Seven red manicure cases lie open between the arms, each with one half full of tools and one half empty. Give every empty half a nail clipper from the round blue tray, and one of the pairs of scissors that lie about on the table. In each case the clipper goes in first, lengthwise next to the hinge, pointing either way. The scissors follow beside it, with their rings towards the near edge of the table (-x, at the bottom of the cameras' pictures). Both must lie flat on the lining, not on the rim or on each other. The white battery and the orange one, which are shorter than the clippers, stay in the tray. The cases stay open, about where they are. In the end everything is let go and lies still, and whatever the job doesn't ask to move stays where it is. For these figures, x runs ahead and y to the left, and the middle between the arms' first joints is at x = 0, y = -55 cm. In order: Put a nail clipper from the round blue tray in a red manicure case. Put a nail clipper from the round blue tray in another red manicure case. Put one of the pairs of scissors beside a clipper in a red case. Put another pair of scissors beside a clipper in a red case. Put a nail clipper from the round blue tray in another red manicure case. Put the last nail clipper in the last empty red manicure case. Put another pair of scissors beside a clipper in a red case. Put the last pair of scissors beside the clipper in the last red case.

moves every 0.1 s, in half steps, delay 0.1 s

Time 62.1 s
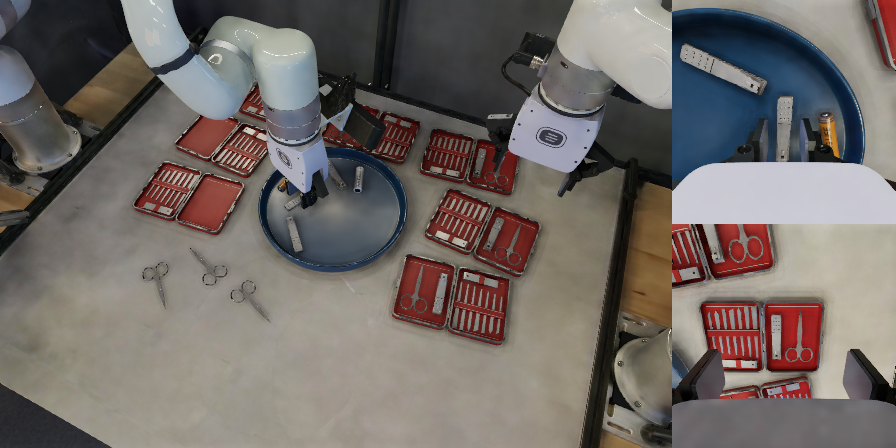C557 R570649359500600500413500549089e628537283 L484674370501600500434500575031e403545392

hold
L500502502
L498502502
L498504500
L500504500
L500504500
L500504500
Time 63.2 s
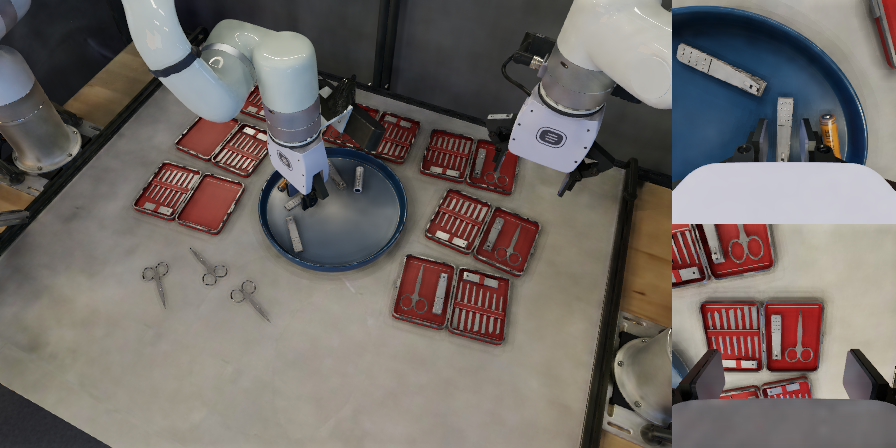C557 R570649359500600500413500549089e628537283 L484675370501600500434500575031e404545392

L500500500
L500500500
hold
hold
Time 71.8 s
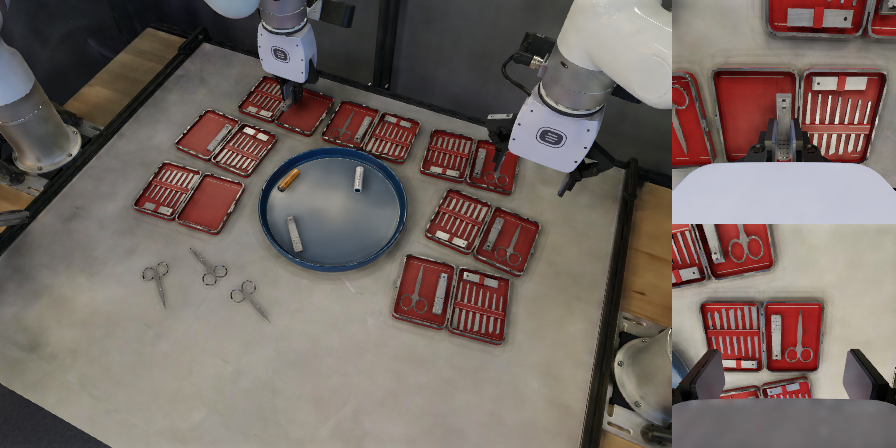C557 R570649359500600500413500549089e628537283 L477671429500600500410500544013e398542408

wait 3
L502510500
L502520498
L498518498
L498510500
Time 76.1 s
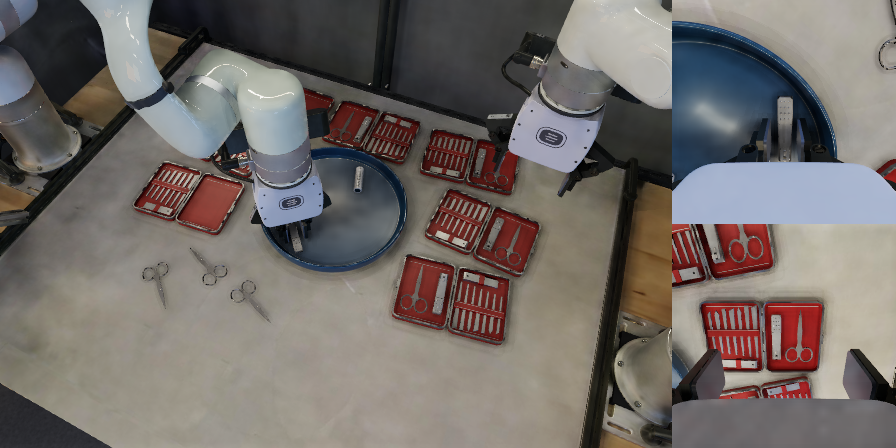C557 R570649359500600501413500549089e628537283 L481674352500600500404500473014e403547385

L500502500500500500486
L500502500500500500488
L500500500500500500488
L498500500500500500488
L498480500
L500458500
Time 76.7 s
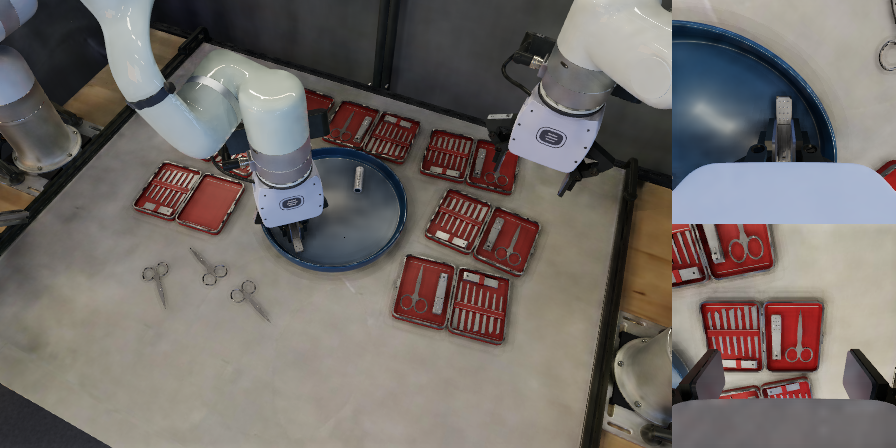C557 R570649359500600501413500549089e628537283 L480674352499600501404499473013e401545386

L480450509498510498490
L459454520498520498490
L424476535500528500490
L404492544500538500490
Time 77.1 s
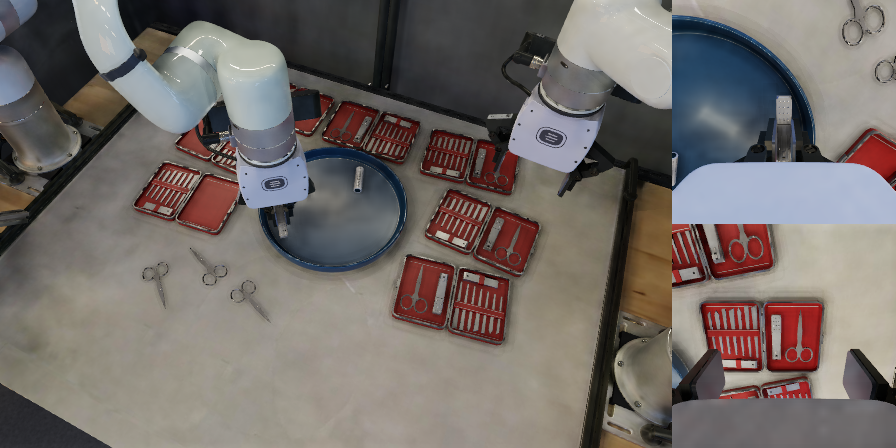C557 R570649359500600501413500549089e628537283 L472665356501600500401501487013e392540390

L393500550500538500490
L393500550500538500490
L393512548502538500490
L393524548502536500490
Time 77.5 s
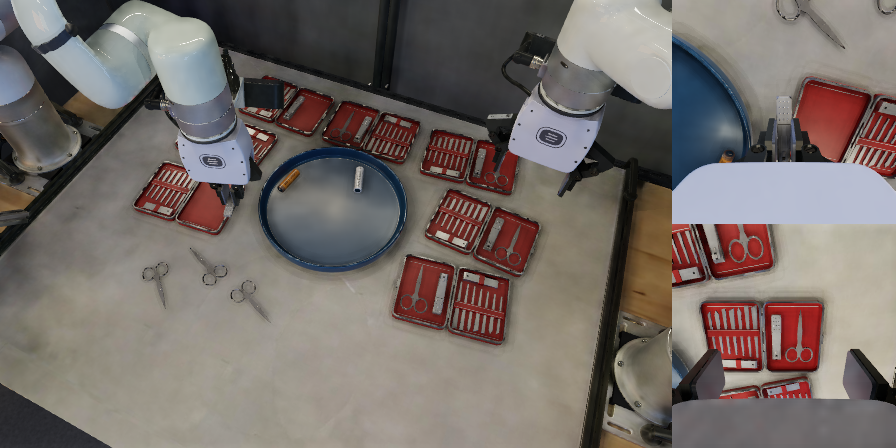C557 R570649359500600501413500549089e628537283 L451666366501600500402501518013e377535397

L415528540500528502490
L441526527500518502490
L472516514500508500490
L489504504
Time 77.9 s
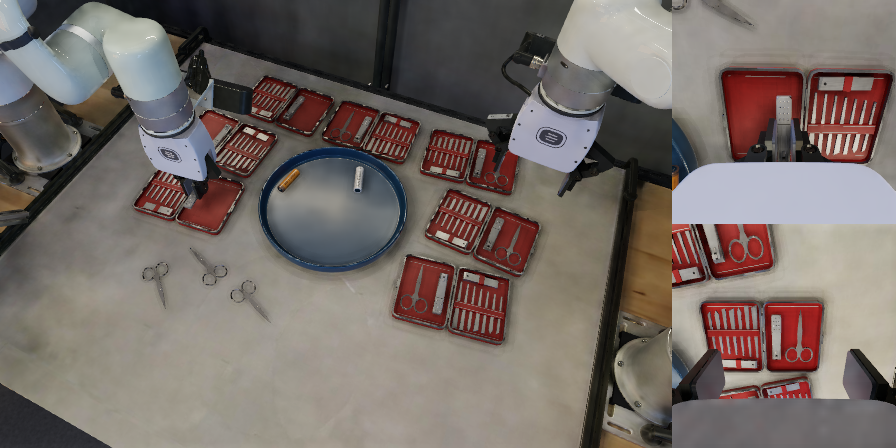C557 R570649359500600501413500549089e628537283 L437671372500600500406500533013e370533400

hold
hold
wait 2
L502510500
L502520500
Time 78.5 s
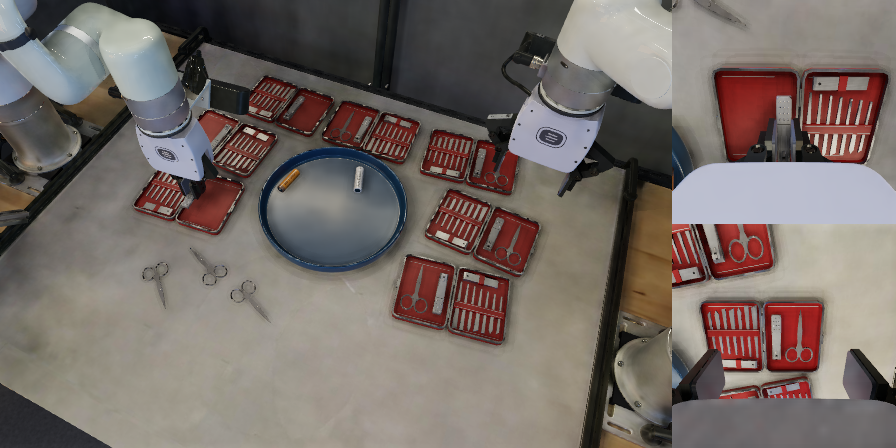C557 R570649359500600501413500549089e628537283 L438671372501600500406501534013e370533400

L498518500
L498510500
L498506500502500500514
L498502500502500500507
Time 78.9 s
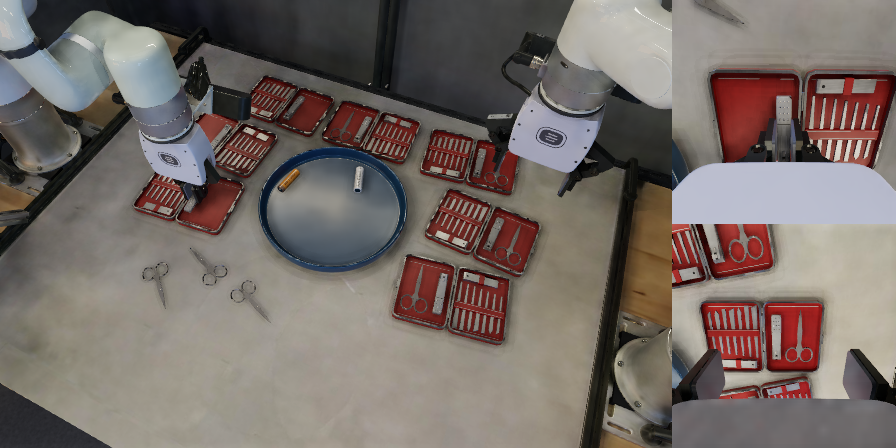C557 R570649359500600501413500549089e628537283 L438674372501600500406500533014e373534399

hold
hold
hold
hold
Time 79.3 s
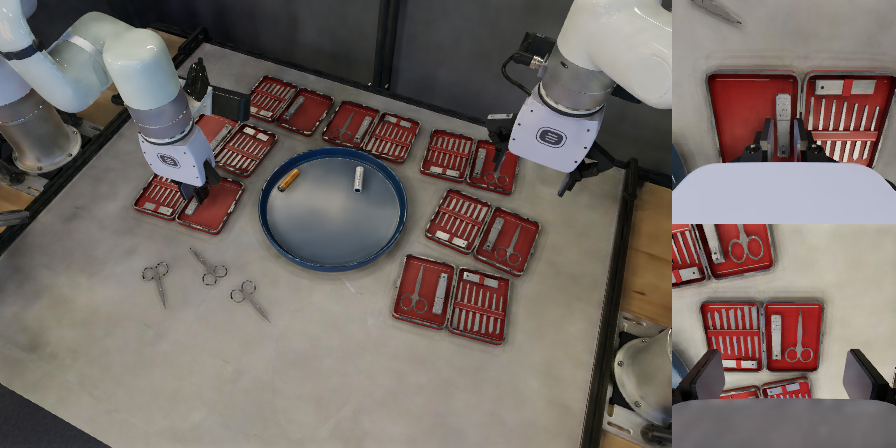C557 R570649359500600501413500549089e628537283 L437674372500600501406500534019e371533399

L502480500
L502458500
L517452478498522498505
L528458460498544498505
L540476437498566500500
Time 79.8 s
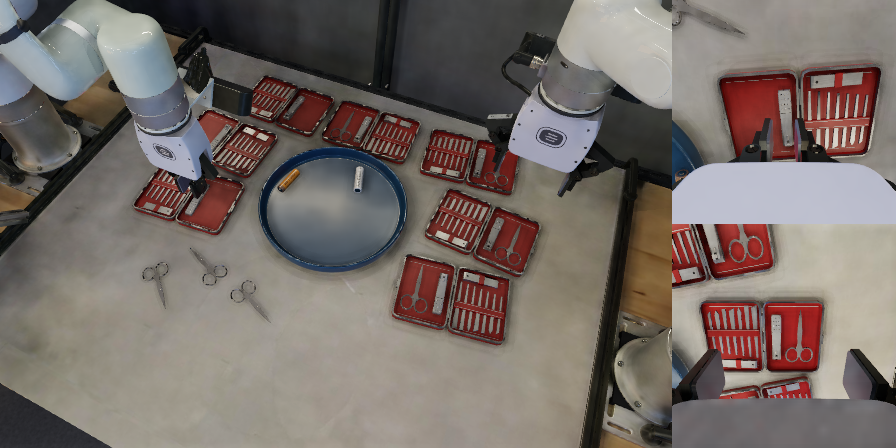C557 R570649359500600501413500549089e628537283 L439666369500600501413499549023e369533399

L548492422498582500500
L547502418500584500500
L547502416500586500500
L547500416500586500500
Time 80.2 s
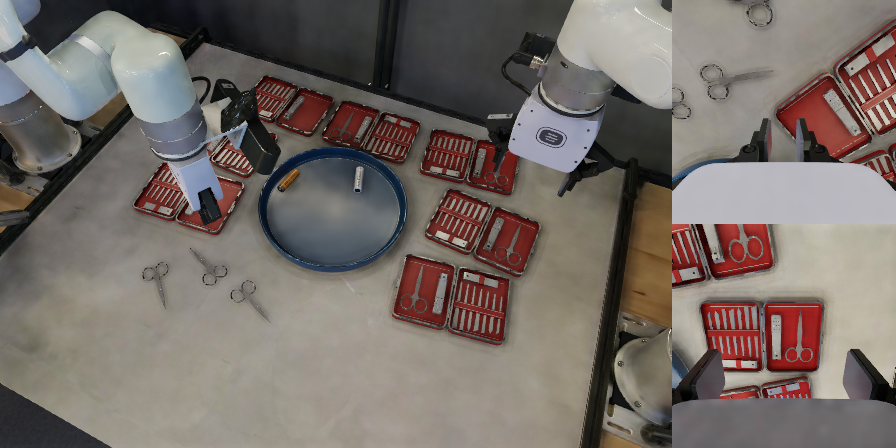C557 R570649359500600501413500549089e628537283 L449665352500600500463500593024e379535394

L549500416500586500500
L549500416500586500500
L549500416500584500500
L548496414498584500500
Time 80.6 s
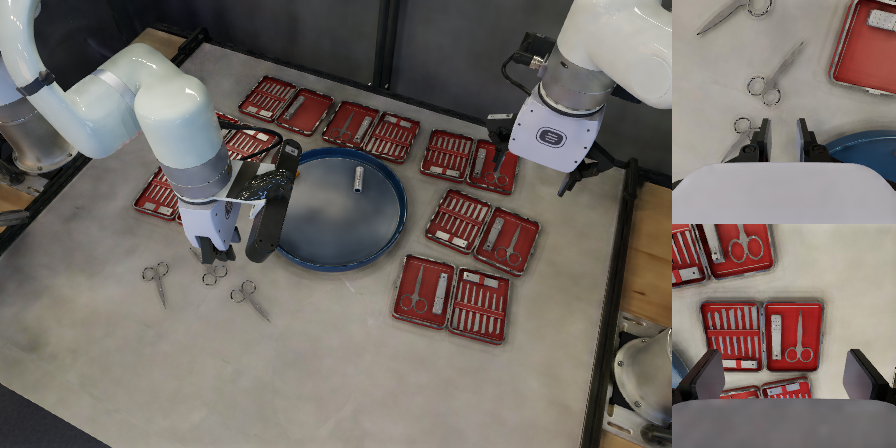C557 R570649359500600501413500549089e628537283 L459665336500600501531499595024e390540387

L548490414498586500500
L538488435500564500500
L528490452498542500500
L516496476498520500500
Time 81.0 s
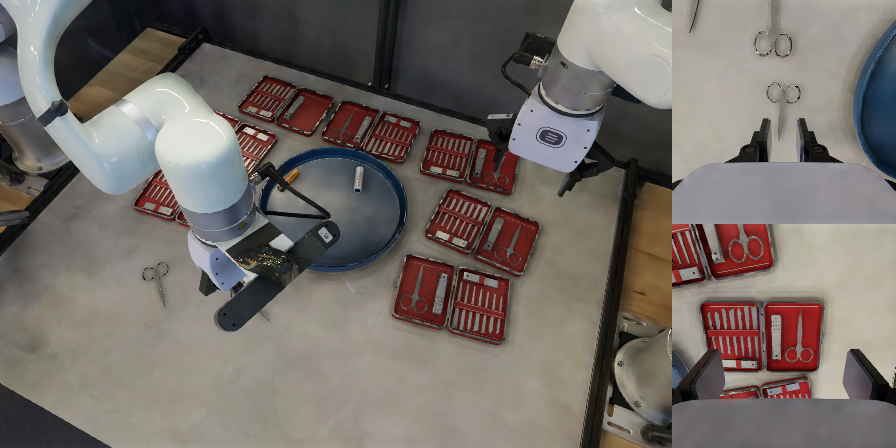C557 R570649359500600501413500549089e628537283 L467663322500600500574500567024e397544382

L503500492
hold
hold
L500530500
L500558502
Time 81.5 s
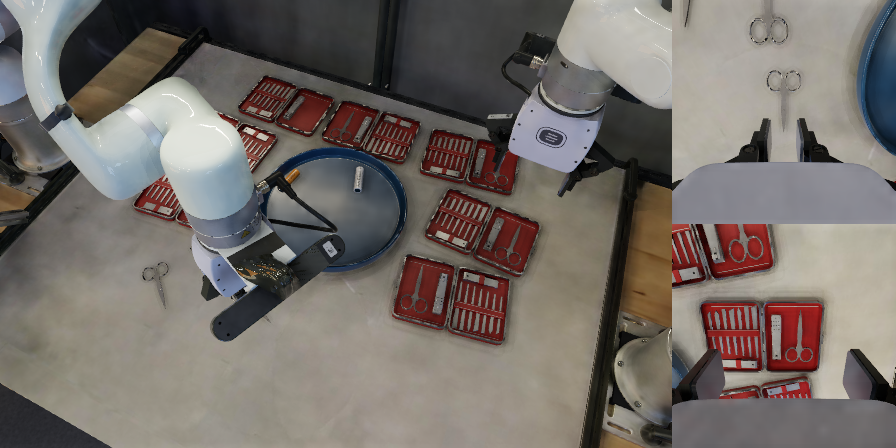C557 R570649359500600501413500549089e628537283 L468663321501600499575500567024e399545381

L493564505
L495552503
L498536502
L497528504
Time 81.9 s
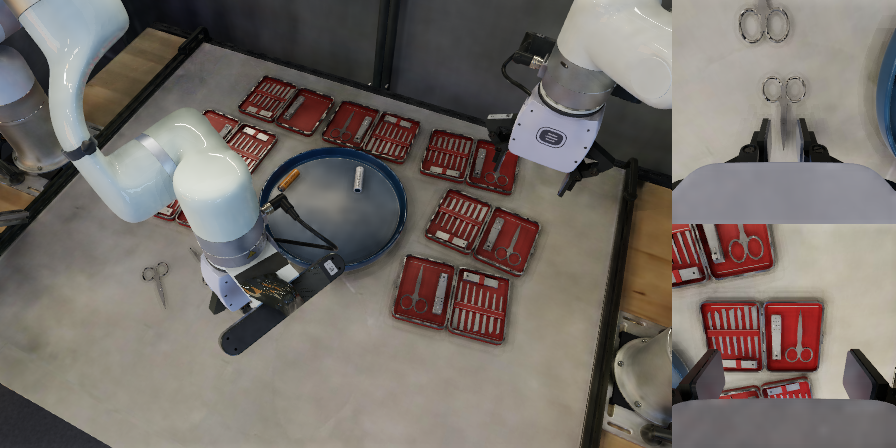C557 R570649359500600501413500549089e628537283 L468675321500600500575500567024e404549379

L500516502
L498510502
L500504500
L500504500
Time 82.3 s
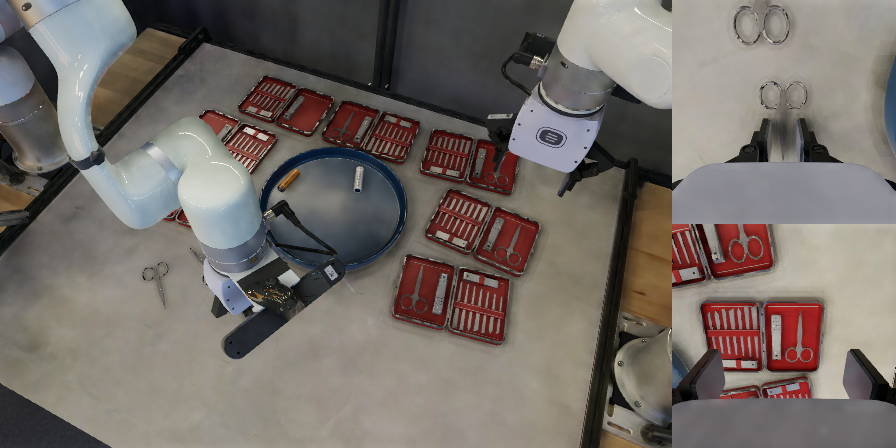C557 R570649359500600501413500549089e628537283 L467677321500600500575500567024e405550378

hold
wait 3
L498502500500500500476
L500502500500500500476
L498502500502500500487
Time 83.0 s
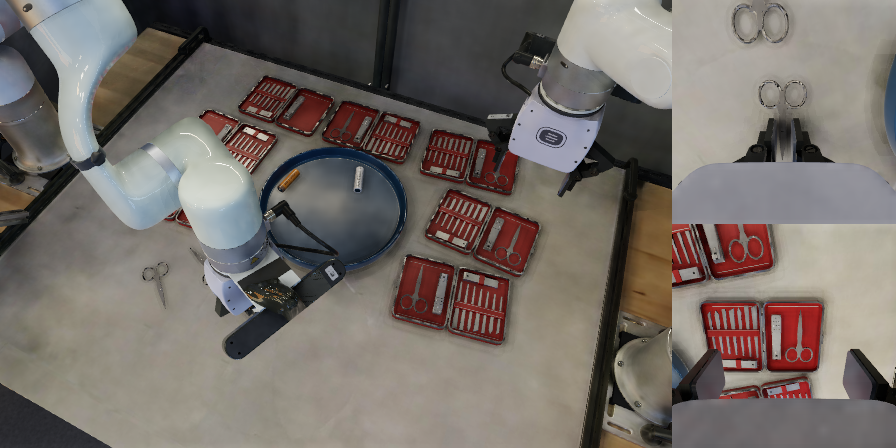C557 R570649359500600501413500549089e628537283 L468677321500600500574500567005e405550378

hold
L498500500500500500495
L500500502500500500495
hold
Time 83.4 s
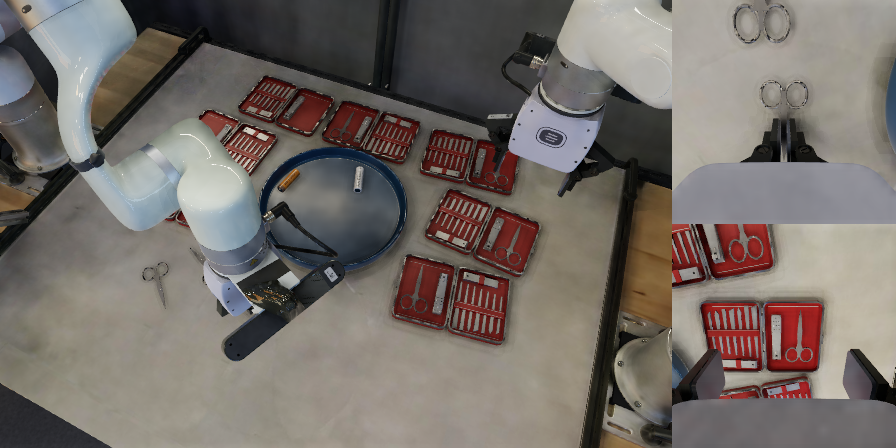C557 R570649359500600501413500549089e628537283 L468677321500600500575500567006e405550378

L500480502
L500458502
L508448526498484500495
L514450553498470498495
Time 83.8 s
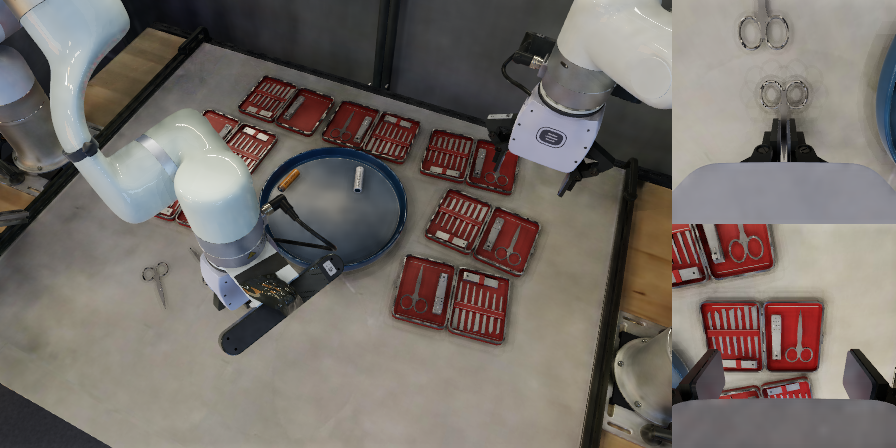C557 R570649359500600501413500549089e628537283 L467671323499600500571501570006e402547380

L522460594500452498495
L523468617500440500495
L527482630502438500495
L525492627502438498495
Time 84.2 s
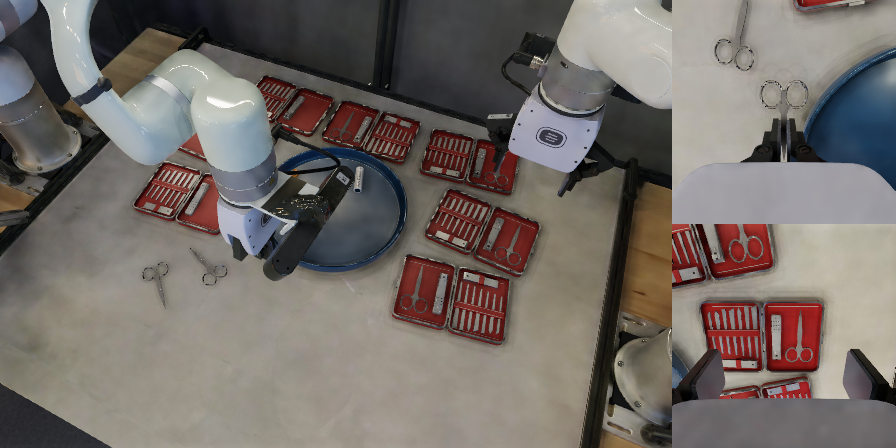C557 R570649359500600501413500549089e628537283 L472665345499600500537500593006e396542387

L523496627500436498495
L523496627500436500495
L525498627500438500495
L525498627500438498495
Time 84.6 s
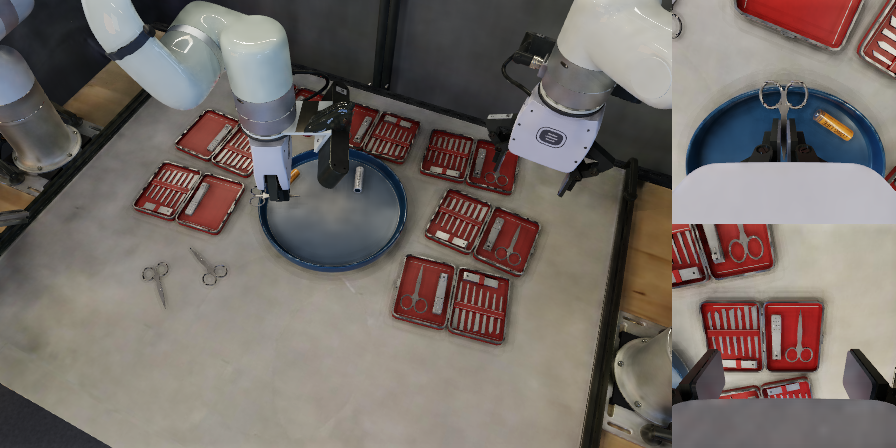C557 R570649359500600501413500549089e628537283 L477665371499600500489500599006e394540393

L523498627502436500495
L523496625500436500495
L527496626500436498495
L525498627502436498495
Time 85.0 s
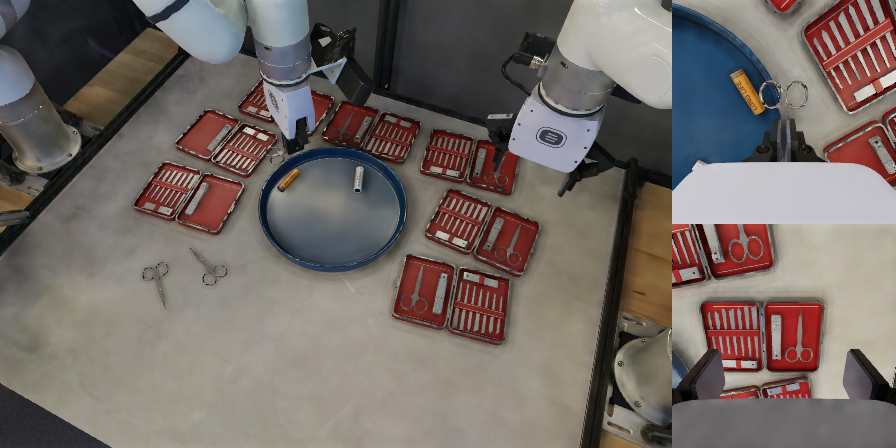C557 R570649359500600501413500549089e628537283 L481665398500600500443500582006e396541397

L525512627500438500495
L525524627500438500495
L517528600502452500495
L514526569502468500495
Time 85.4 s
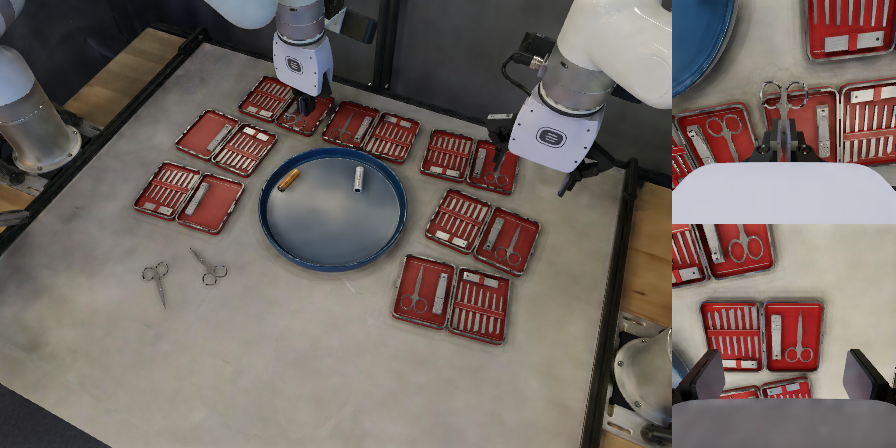C557 R570649359500600501413500549089e628537283 L485669422500600500414500550006e402543401

L509514532500484500495
L504502511
L504496501
L504496499
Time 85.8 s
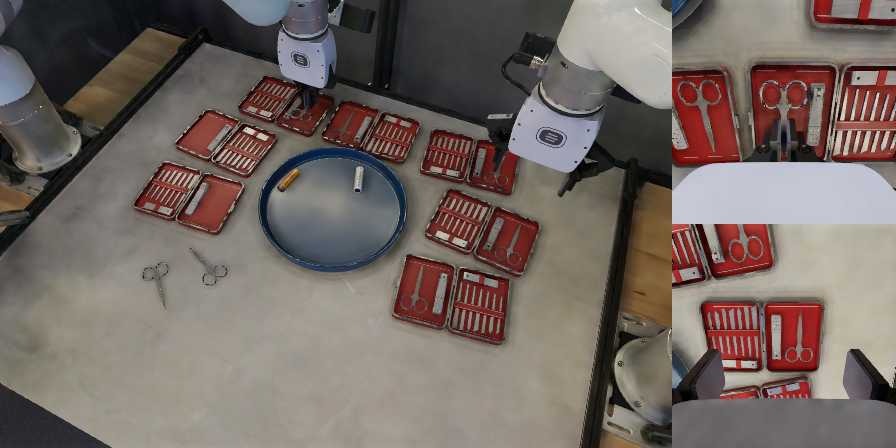C557 R570649359500600501413500549089e628537283 L486672426499600500410499544006e405545402

L504496499
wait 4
L500512500
L500524500
L496526501
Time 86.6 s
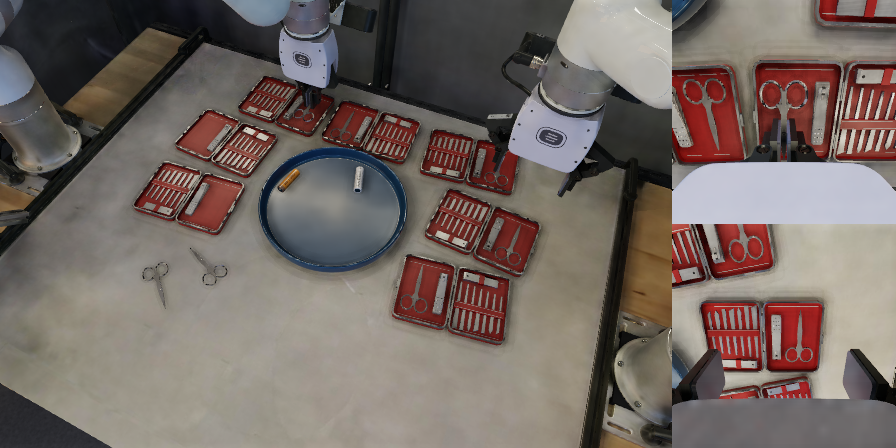C557 R570649359500600501413500549089e628537283 L487672426500600500410500544006e405546402

L496520501
L498512502
L498508500
L498506500500500500514
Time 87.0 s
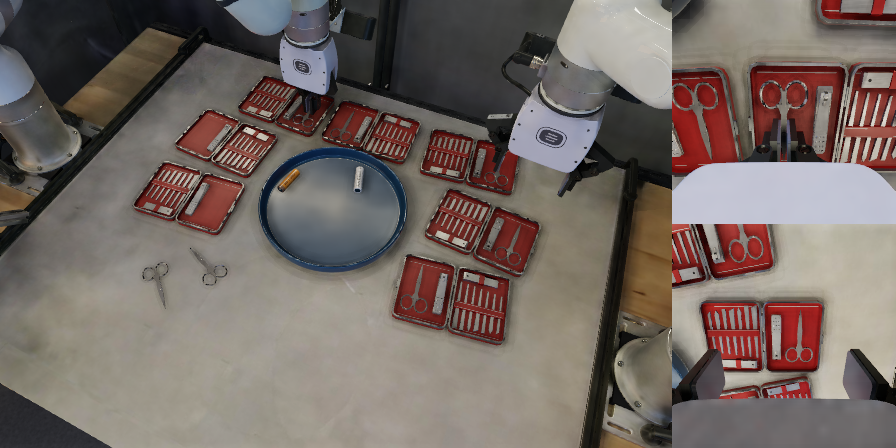C557 R570649359500600501413500549089e628537283 L487676426500600500410500544006e407547402

L498504500500500500509
L498504502500500500506
L498502502
L496502501
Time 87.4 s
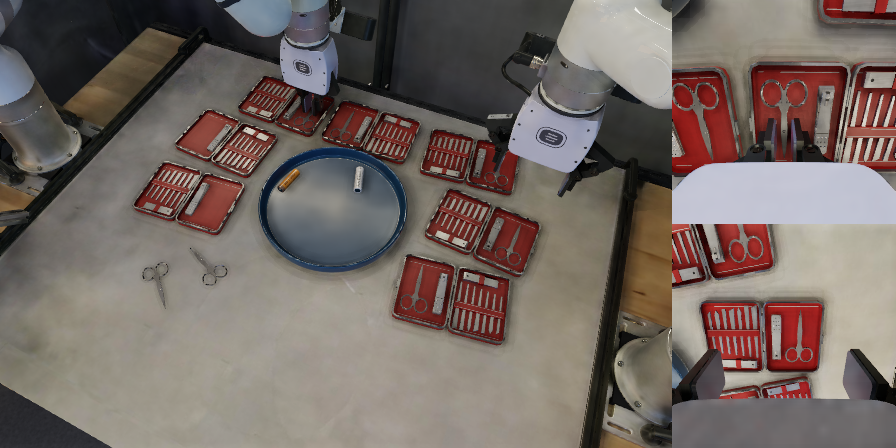C557 R570649359500600501413500549089e628537283 L487676426500600500410500544014e407547402

hold
hold
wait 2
L500480500
L500458500
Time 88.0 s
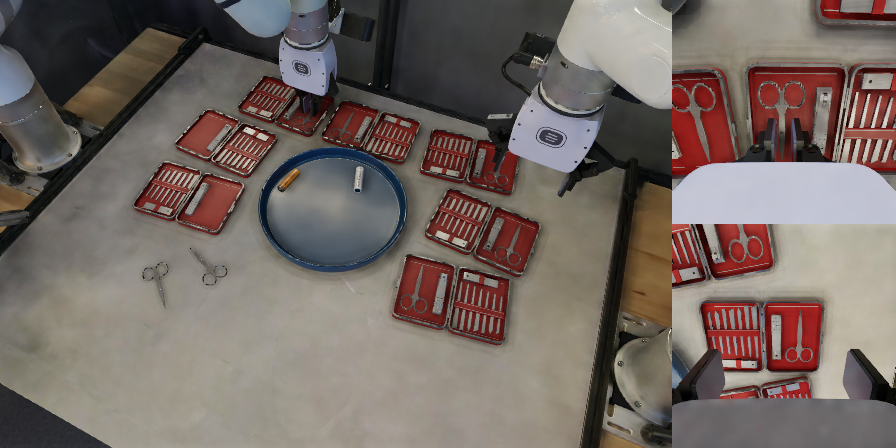C557 R570649359500600501413500549089e628537283 L486675426499600500410499544014e406546401

L492448474500490498508
L478452448500478498508
L457468412500470500506
L446480393500460500500
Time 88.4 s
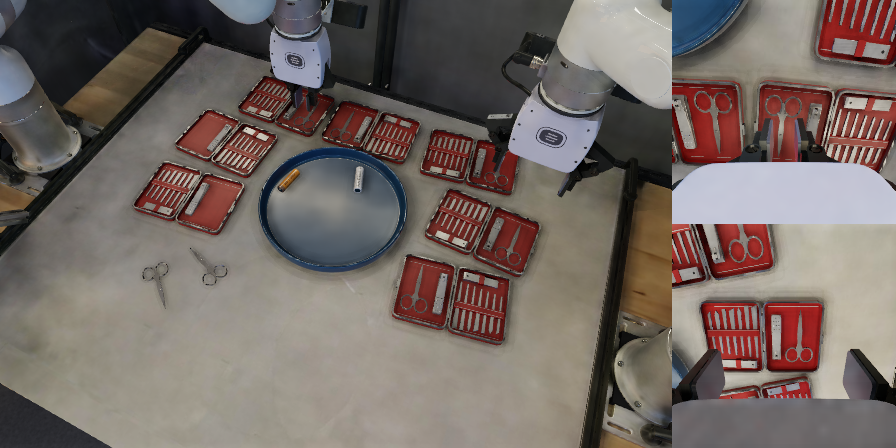C557 R570649359500600501413500549089e628537283 L481666416500600500404500527021e397541399

L439492383500460500500
L439498385500460500500
L439500385498460502500
L439500383498462500500
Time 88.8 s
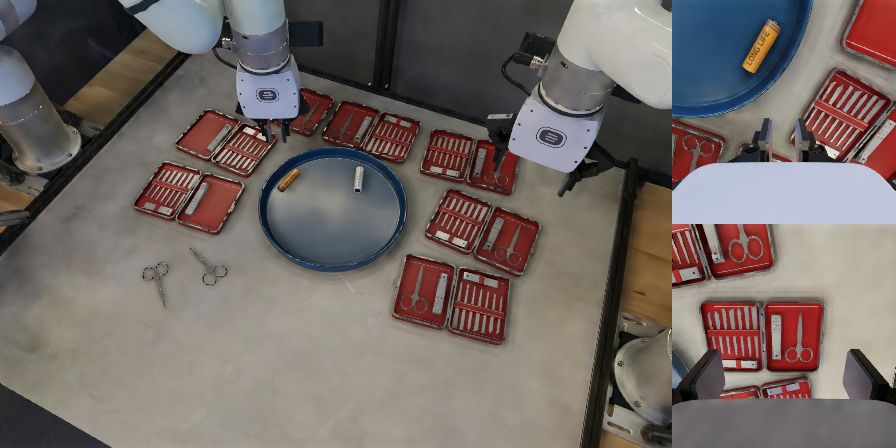C557 R570649359500600501413500549089e628537283 L469665392500600500400500492022e386537397

L441498384500462500500
L439500383500462502500
L441500384500462500500
L439500383500462500500
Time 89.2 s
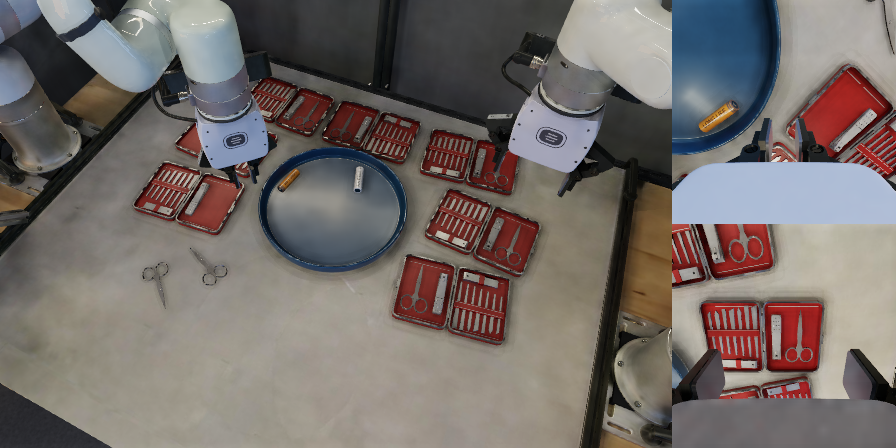C557 R570649359500600501413500549089e628537283 L457665367500600500409500458022e380535395

L439510383500462500500
L441522384500462500500
L451530412500474500500
L467528438500484500500
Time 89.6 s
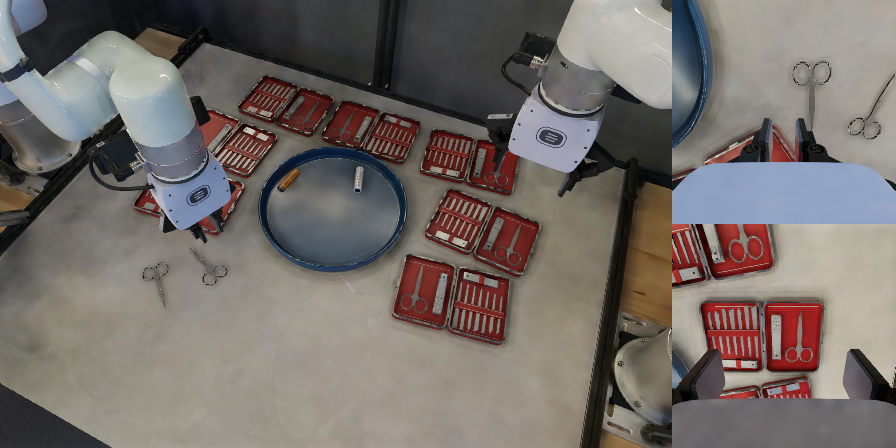C557 R570649359500600501413500549089e628537283 L446669345501600500425500434022e380536391

L484516471502490502500
L495506491
hold
hold
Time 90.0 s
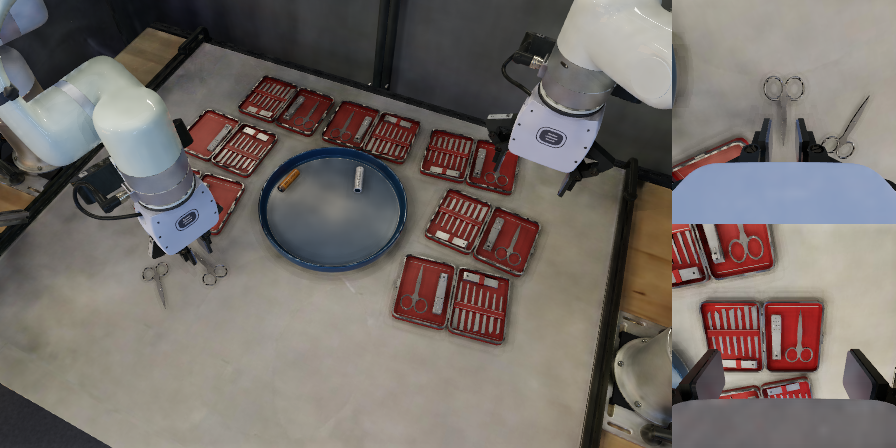C557 R570649359500600501413500549089e628537283 L443671341499600500428500431022e382537387

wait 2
L500514500
L500530500
L498532502
L495526503
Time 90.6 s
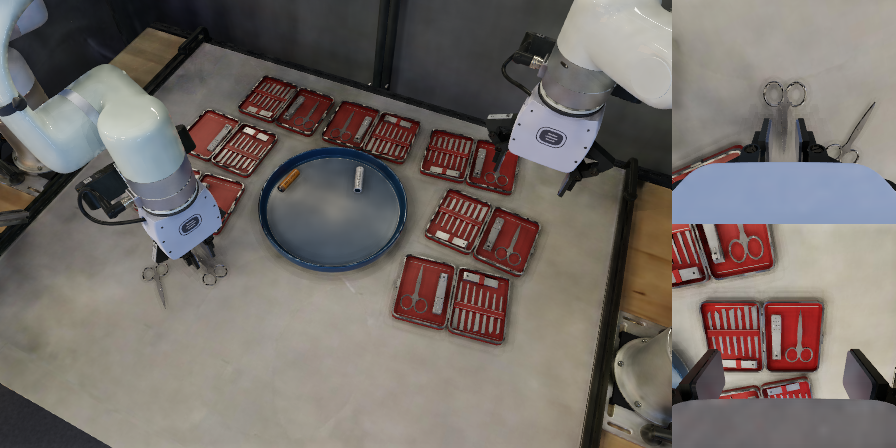C557 R570649359500600501413500549089e628537283 L444675341500600500428500430022e384538386

L498514502
L498508502
L498504500500502500493
L498502500500502500493
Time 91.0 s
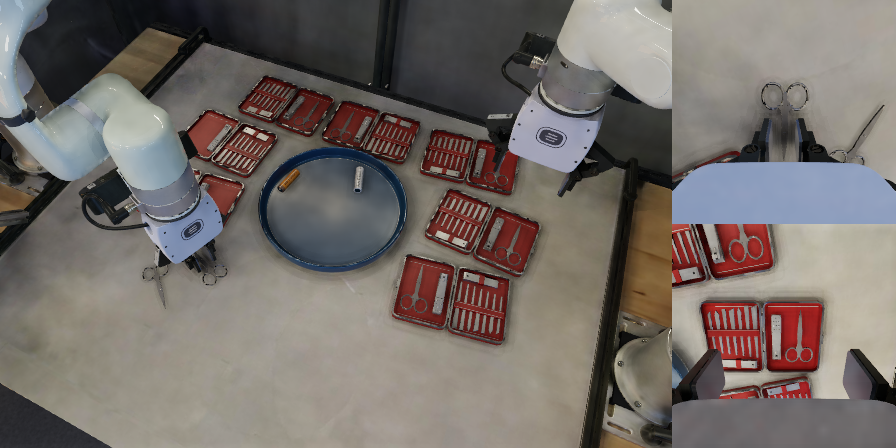C557 R570649359500600501413500549089e628537283 L444677341500600500428500431020e385538384

L498502500500500500495
hold
hold
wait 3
L500502500500500500485
